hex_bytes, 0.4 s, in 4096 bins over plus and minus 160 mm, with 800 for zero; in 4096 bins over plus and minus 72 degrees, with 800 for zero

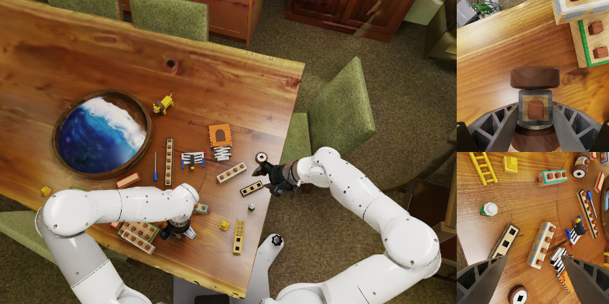R 106 1114 384, -57 81 14, -69 -57 44, 58. L -192 1213 223, -15 98 -12, -75 -3 66, 31. Camera 1285, -1 91 41, 100 1 0

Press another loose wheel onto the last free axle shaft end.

8008008008008008004B07E17D08F17F8853902C55
